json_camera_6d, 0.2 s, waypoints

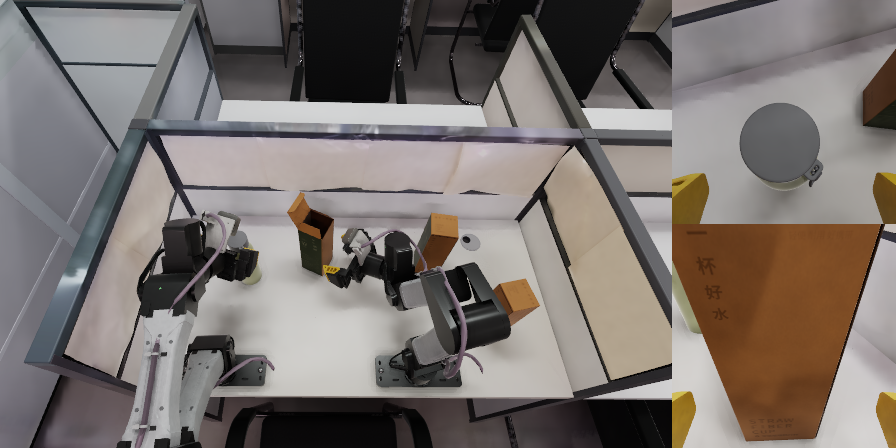R 2 75 938, -85 -24 47, 47 -74 47, 93. L -233 53 812, 19 -23 95, 96 26 -13, 83. Camera 931, 3 -54 -84
{"right": {"position": [0.002, 0.075, 0.938], "rotation": [-0.233, -0.624, -0.746, 0.471, -0.744, 0.475], "gripper": 0.093}, "left": {"position": [-0.233, 0.053, 0.812], "rotation": [0.224, -0.937, -0.269, 0.956, 0.265, -0.127], "gripper": 0.083}}

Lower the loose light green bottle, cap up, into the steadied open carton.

{"right": {"position": [-0.012, 0.083, 0.954], "rotation": [-0.221, -0.626, -0.748, 0.419, -0.753, 0.507], "gripper": 0.094}, "left": {"position": [-0.231, 0.047, 0.836], "rotation": [0.195, -0.952, -0.234, 0.966, 0.227, -0.120], "gripper": 0.076}}
